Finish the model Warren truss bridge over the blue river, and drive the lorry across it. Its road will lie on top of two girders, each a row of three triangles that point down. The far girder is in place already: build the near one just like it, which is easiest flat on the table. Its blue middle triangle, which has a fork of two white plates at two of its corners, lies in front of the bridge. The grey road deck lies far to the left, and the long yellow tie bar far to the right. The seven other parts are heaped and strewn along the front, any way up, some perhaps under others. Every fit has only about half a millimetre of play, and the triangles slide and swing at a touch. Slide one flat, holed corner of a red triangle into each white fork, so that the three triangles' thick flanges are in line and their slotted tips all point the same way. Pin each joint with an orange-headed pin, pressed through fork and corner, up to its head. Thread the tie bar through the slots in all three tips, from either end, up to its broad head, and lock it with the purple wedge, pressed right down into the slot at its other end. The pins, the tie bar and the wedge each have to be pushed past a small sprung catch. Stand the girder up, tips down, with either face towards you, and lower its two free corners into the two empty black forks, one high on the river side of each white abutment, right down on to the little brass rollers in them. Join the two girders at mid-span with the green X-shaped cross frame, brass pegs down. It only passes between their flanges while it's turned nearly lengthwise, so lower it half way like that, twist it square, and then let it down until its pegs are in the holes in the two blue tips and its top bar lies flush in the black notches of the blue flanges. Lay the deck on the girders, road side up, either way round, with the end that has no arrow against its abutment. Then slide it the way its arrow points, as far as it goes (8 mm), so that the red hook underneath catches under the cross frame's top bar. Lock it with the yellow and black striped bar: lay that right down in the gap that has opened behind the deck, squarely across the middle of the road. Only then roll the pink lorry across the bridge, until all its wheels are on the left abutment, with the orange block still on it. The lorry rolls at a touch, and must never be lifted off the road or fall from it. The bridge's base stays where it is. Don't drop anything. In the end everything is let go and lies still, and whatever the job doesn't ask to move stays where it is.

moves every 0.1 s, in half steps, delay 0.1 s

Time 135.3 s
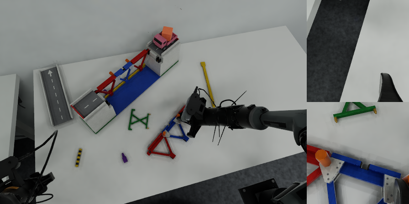C565 R523676319434571526537500593010 L416657262480591535587500550037

R502502499
R504504499
R504508499
R502510500
R502514500
R502518500
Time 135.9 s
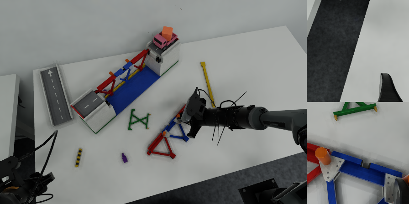C565 R523677319434571526537500593010 L416657262480591535587500550037

R504516499
R507514498499502498491
R507510498
R507508498
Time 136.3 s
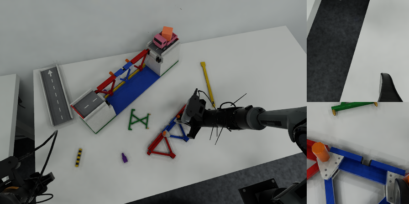C565 R523679319435571526537500593010 L416657262480591535587500550037

R504506499
R504506499
R504506499
R504506499
R504506499
R504506499
R504506499
R504506499
R504506499
R504504499
R504504499
R504504499
R504504499
R502504499
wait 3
R500500500
R498498500
hold
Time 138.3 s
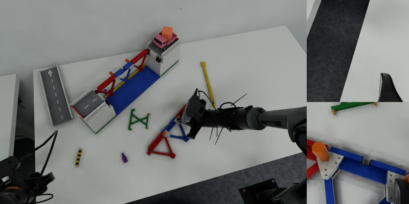C565 R523679319435571526537500593010 L416657262480591535587500550037

hold
R498498500502498500514
R498498500502498499509
R498496501502498500505
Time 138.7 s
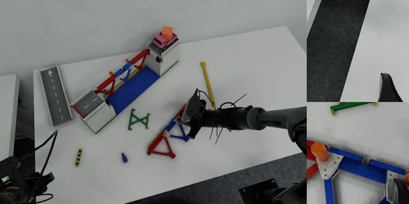C565 R524679319435571527538501592016 L416657262480591535587500550037

R496498499
hold
R496498499
R498492500
R498486500
R498486500
R498488501
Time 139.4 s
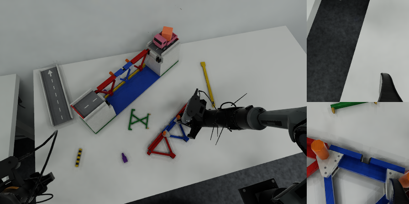C565 R524679319435572526537500593018 L416657262480591535587500550037

R497488505501500502482
R497488505501500502482
R497488505501502502492
R497488505501502502492
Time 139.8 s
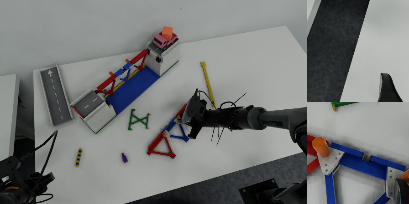C565 R524679319436572525537500593009 L416657262480591535587500550037

R497490505503502503492
R497490505
R497490503
R497496503501500502492
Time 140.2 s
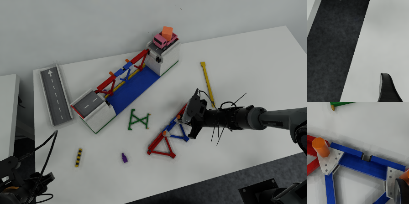C565 R525679319436573526538500593009 L416657262480591535587500550037

R500500502500500500492
R500502500
R500506500
R500506500
R500504500
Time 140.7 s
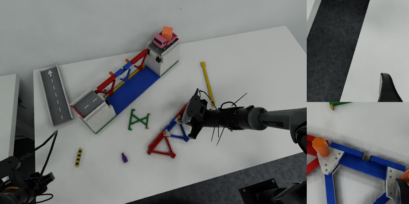C565 R525679319436573526537499593009 L416657262480591535587500550037

R499504498
R499504498
R499504498
R499504498
R499504498
R499504498
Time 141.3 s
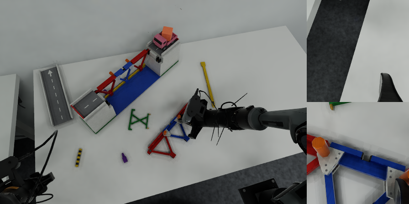C565 R525679319437573527538499593009 L416657262480591535587500550037

R499504498
R499504498
R499504498
R500504498
